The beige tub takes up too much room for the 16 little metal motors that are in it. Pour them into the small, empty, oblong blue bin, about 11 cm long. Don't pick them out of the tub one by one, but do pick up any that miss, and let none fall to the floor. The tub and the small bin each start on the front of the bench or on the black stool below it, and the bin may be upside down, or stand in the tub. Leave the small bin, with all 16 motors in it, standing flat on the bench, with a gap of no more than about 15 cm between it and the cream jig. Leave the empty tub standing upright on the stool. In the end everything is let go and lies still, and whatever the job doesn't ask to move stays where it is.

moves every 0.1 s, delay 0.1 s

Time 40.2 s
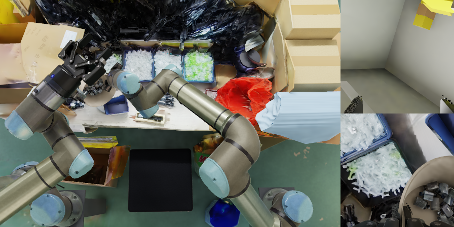C573 R432802386457579544456524413006 L456675356566485573432530567087

R502502501501501501493
R504504501502501502493
R507507502504500503493
R509506502505500504493
R509508501505500505493
R509508501505500505493
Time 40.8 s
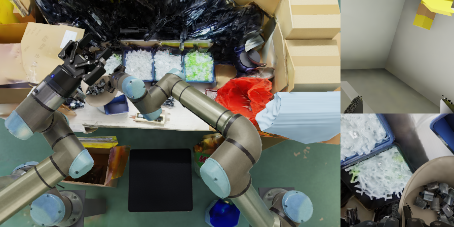C573 R435805386453574548454527415006 L456675356566485573432530567087

R509508501505500505494
R509508501506500505493
R509505499506500506493
R509503498507500507493
R509500495508500508493
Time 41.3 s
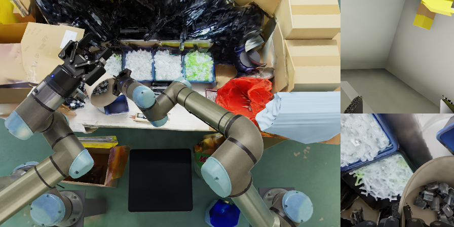C573 R439809386447565555452530418006 L456675356566485573432530567087

R508497492510500508493
R505497494507500505494
R504496494506500505493
R504497495505500505493
R504499495504500504493
